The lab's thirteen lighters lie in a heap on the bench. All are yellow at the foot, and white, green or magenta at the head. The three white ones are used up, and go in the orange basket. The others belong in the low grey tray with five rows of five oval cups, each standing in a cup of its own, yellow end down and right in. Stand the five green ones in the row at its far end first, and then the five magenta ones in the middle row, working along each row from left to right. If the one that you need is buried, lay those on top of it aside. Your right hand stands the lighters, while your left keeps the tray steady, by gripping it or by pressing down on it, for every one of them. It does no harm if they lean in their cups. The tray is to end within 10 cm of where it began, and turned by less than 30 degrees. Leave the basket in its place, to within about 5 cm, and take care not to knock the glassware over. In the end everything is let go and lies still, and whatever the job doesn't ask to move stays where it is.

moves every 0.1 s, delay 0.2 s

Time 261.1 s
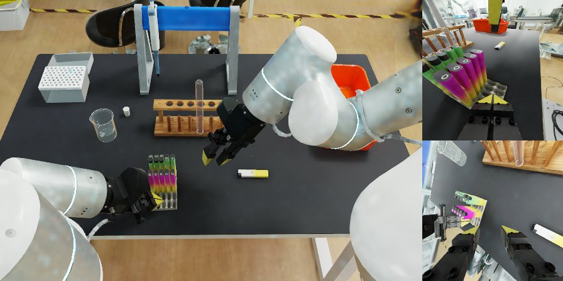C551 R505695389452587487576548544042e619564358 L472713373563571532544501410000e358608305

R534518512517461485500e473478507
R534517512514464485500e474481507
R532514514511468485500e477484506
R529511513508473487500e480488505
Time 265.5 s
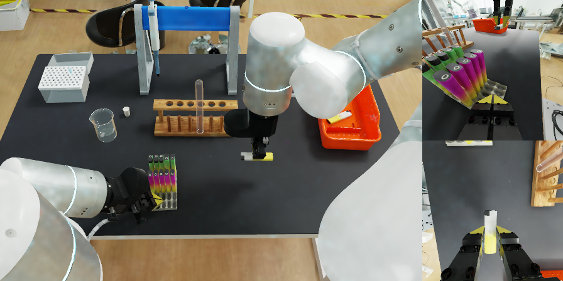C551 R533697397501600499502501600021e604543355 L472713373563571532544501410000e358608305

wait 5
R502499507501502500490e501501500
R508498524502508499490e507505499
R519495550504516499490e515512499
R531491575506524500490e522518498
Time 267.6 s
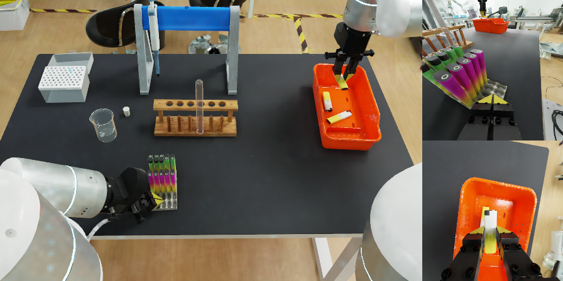C551 R604694466500600499600500505020e630578353 L472713373563571532544501410000e358608305

R505502501
hold
hold
hold
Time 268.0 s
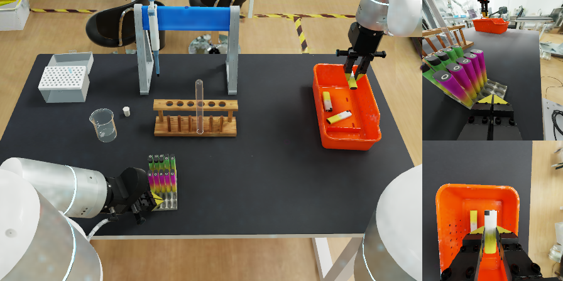C551 R610695467499600499600501495020e631582353 L472713373563571532544501410000e358608305

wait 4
R500505500
R500510500
R500513500
R500513501
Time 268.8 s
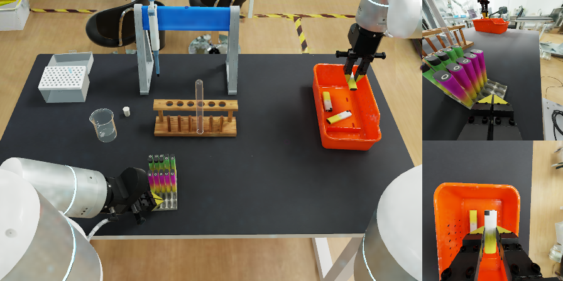C551 R610696467499600499600501495020e631583353 L472713373563571532544501410000e358608305

R500513501
R500513501
R501513501
R501513501
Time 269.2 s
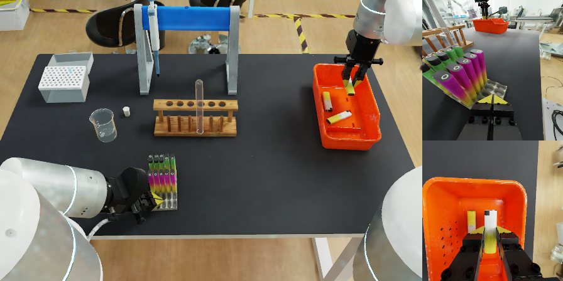C551 R610701467499600499600501495020e631586353 L472713373563571532544501410000e358608305

R500513501
R500513501
R500512501
R501512501
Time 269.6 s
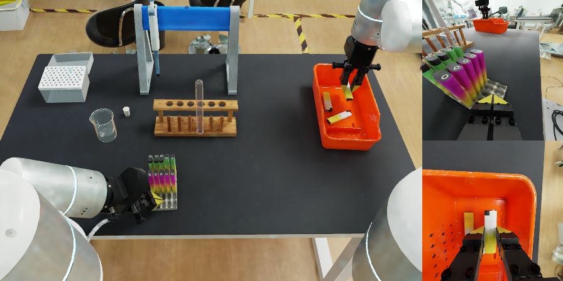C551 R610706467499600499600501494020e631589354 L472713373563571532544501410000e358608305

R501513501
R501513501
R500510500
R500507501
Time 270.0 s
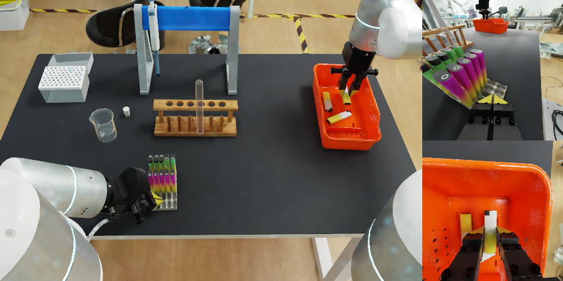C551 R610711467499600499600501494020e631592355 L472713373563571532544501410000e358608305

R500504501500499500514
R500501501500499500510
R501500502500500500506
hold
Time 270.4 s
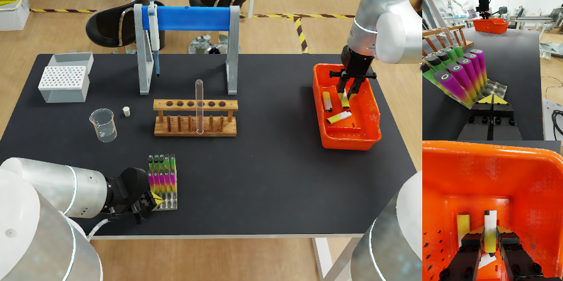C551 R610714467499600498600501495026e630594355 L472713373563571532544501410000e358608305

hold
hold
R499489500
R500479500
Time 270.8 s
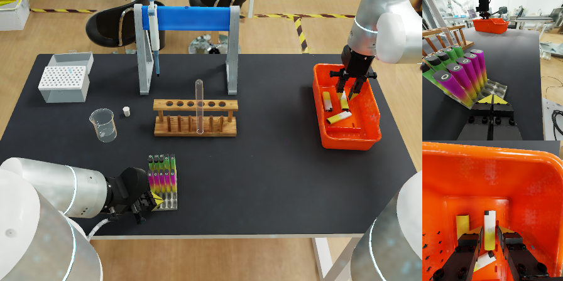C551 R610714467499600498600501495030e630594355 L472713373563571532544501410000e358608305

R499463502501500500512
R499454501501500501512
R498449502501500501508
R498448502
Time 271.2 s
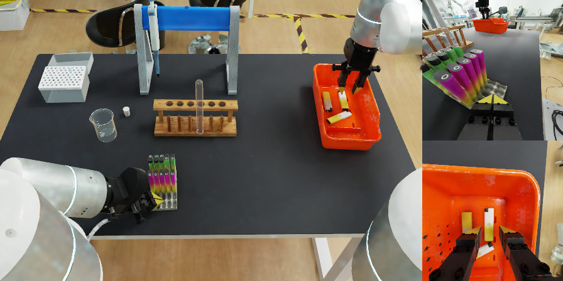C551 R611705467500600498600500495037e631588354 L472713373563571532544501410000e358608305

R498448502
R498447502
R498467503
R498486503
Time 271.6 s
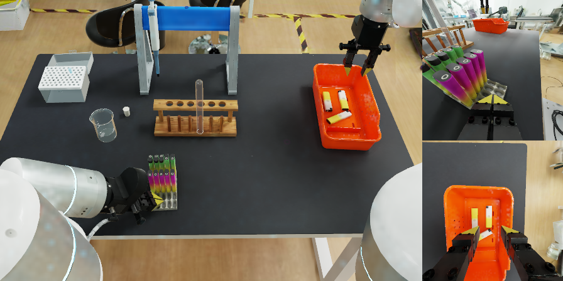C551 R611686467499600498600501495041e631577351 L472713373563571532544501410000e358608305

R498498500
hold
hold
hold
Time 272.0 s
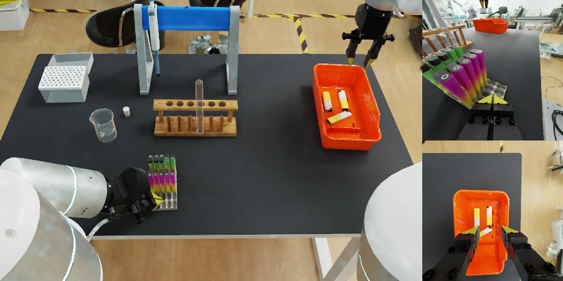C551 R610680467499600499600501495041e631573350 L472713373563571532544501410000e358608305

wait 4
L499499500
L499497500
L499495500
L500492500
L502490500
L502490500
L496481497
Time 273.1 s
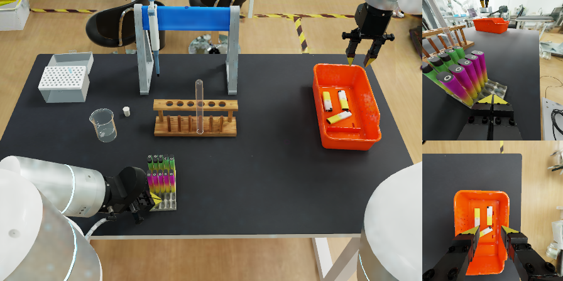C551 R610680467499600499600501495041e631573350 L471712373562571532544501410000e358606304

L490472494
L486466494
L486464494
L482456492501498499540
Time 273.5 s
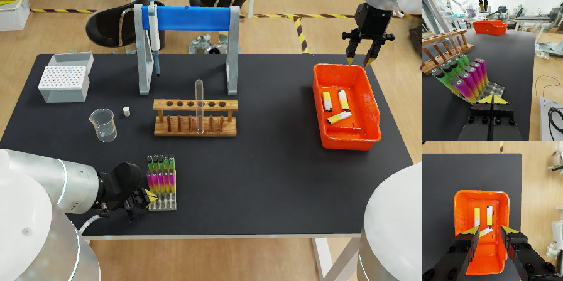C551 R610680467499600499600501495041e631573350 L468705371562572531543501410000e357598298

L477449490501498499540
L486464494501498499530
L495481501501498499511
L502494501
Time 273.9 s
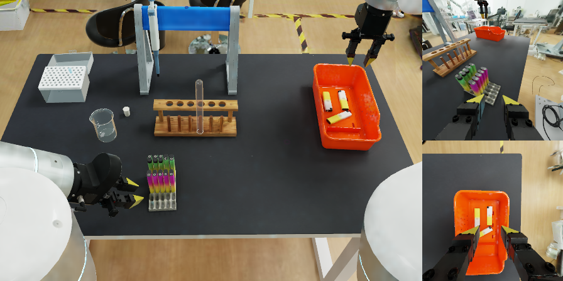C551 R610680467499600499600501495041e631573350 L461691367562572531544501410034e358585281

L501497501
L501498501
L501498501
L501498500
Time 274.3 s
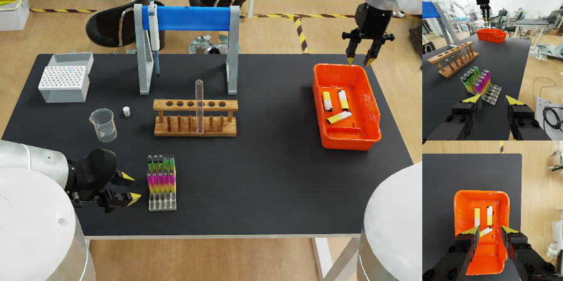C551 R610680467499600499600501495041e631573350 L460688367562571532545501410040e358582277

hold
hold
hold
hold
hold
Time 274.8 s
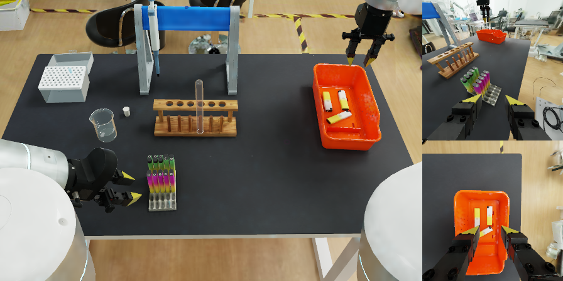C551 R610680467499600499600501495041e631573350 L460688367563571532544501410040e359582276

hold
hold
hold
hold
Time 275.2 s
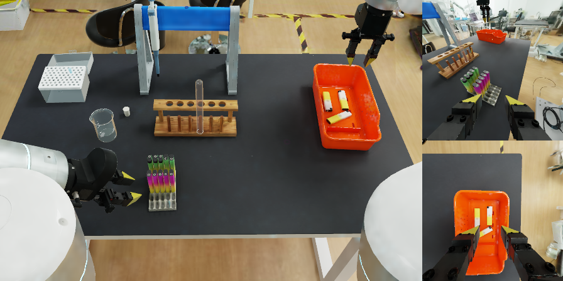C551 R610680467499600499600501495041e631573350 L460688367563571532544501410040e359582276

hold
hold
hold
hold
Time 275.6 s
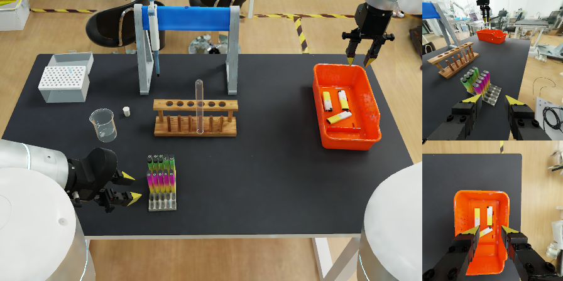C551 R610680467499600499600501495041e631573350 L460688367563571532544501410040e359582276

hold
hold
hold
hold
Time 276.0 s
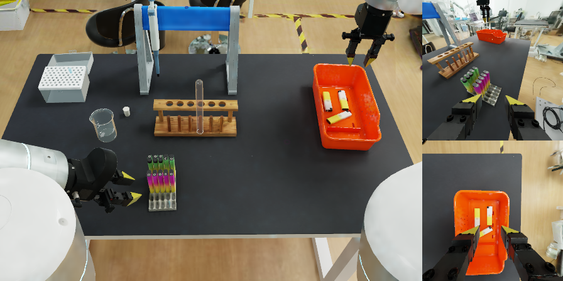C551 R610680467499600499600501495041e631573350 L460688367563571532544501410040e359582276

done
